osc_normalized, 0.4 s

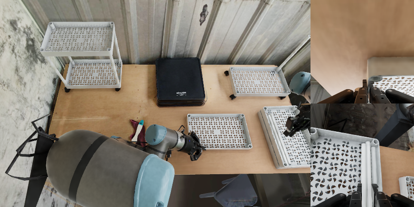R 367 -567 95, -39 26 -88, -1 96 29, 20. L 330 -189 26, -2 -74 -67, 100 -3 0, 4. Camera 117 55 891, 47 -4 -88, -4 -100 2

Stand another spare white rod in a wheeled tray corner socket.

[0.002, 0.000, -0.012, -0.010, -0.011, -0.004, 0.55, 0.000, 0.000, 0.000, 0.000, 0.000, 0.000, 1.00]
